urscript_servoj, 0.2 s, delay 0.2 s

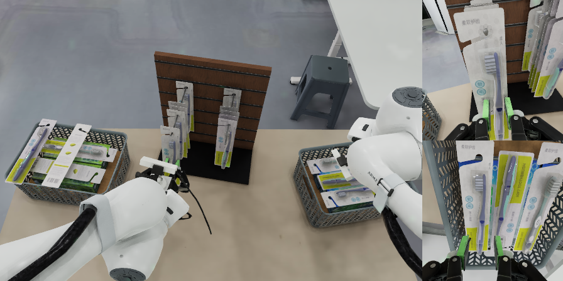R joints 14 4 -16 -110 -11 114 -95, 577 -474 180, 1 -18 -98, 99 15 -2, 32. L joints -8 4 -23 -123 131 155 -137, 615 77 195, 92 -20 -33, -21 -98 0, 21. Camera 146 5 956, 59 -4 -81, -2 -100 3
servoj([0.2396, 0.0664, -0.2870, -1.9229, -0.1869, 1.9883, -1.6551]) # right
rq_move(154) # right
servoj([-0.1399, 0.0710, -0.3990, -2.1452, 2.2844, 2.6970, -2.3881]) # left
rq_move(191) # left

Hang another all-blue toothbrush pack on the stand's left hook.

servoj([0.2418, 0.0472, -0.2891, -1.9517, -0.1930, 2.0036, -1.6480]) # right
rq_move(152) # right
servoj([-0.1361, 0.1695, -0.3906, -2.0448, 2.3468, 2.6893, -2.4053]) # left
rq_move(254) # left
